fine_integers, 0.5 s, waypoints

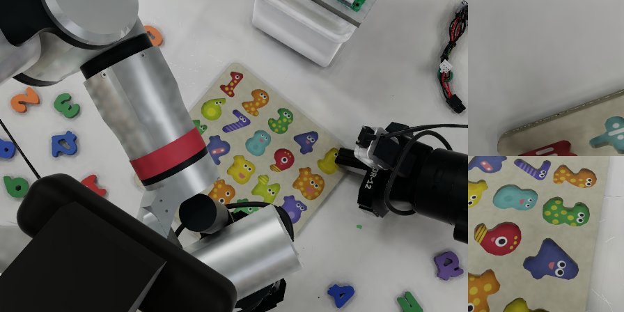R 353 -102 19, -11 81 -57, 99 13 0, 0. L 166 -63 33, 9 -10 -99, 54 84 -3, 35. Camera 148 -45 826, 15 10 -98, 54 -84 0
35267,-10222,1927,-15169,-17269,-7867,0,16650,-6320,3342,8449,29087,-1018,3462

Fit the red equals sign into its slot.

35288,-10208,1931,-15173,-17274,-7878,0,16761,-6485,3434,8517,28979,-1086,2342
